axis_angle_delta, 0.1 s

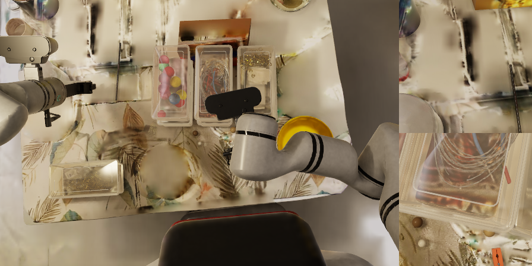R 233 -51 46, 7 1 -100, 10 -99 0, 34. L 420 295 103, 37 -6 -93, -15 -99 0, 19. Camera 147 -17 866, 17 7 -98, -10 -99 -9

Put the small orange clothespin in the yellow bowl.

right position: 1.3 0.1 -1.2; rotation: 0.23 -0.97 -0.11 0.3; gripper: 3.3
left rotation: -0.85 -0.17 0.49 0.1; gripper: 2.0
